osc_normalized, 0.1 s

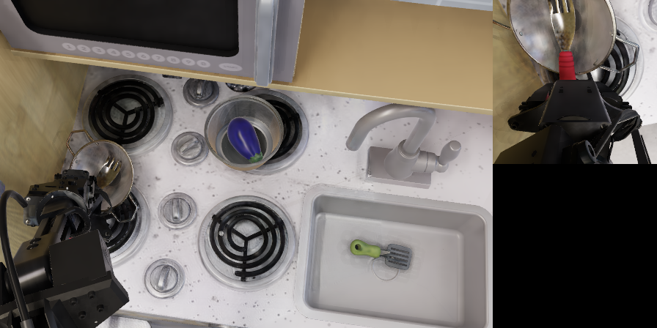R 273 161 43, 8 20 -98, -43 -88 -21, 45. Camera 72 -85 821, 37 5 -93, 12 -99 0

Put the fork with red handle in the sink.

[0.001, 0.001, -0.007, -0.009, 0.038, -0.007, 0.97]
